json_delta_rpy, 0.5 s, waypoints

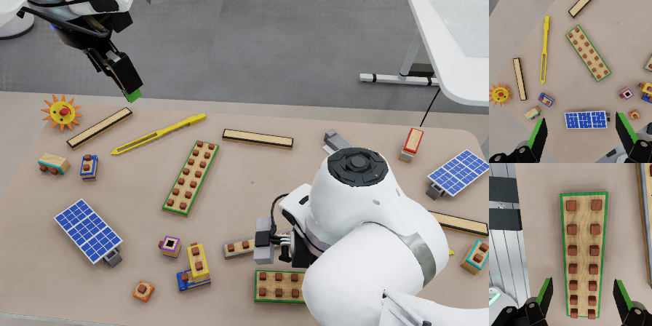R 290 -138 64, 0 0 -100, 100 4 0, 80. L 472 217 356, 24 -4 -97, -65 -75 -13, 88. Camera 7 -29 738, 63 5 -77, 8 -100 0

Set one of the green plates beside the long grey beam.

{"right": {"position": {"x": 0.9, "y": 0.7, "z": -49.5}, "rotation": {"roll": -0.4, "pitch": 0.4, "yaw": 0.0}, "grip": 0.92}}
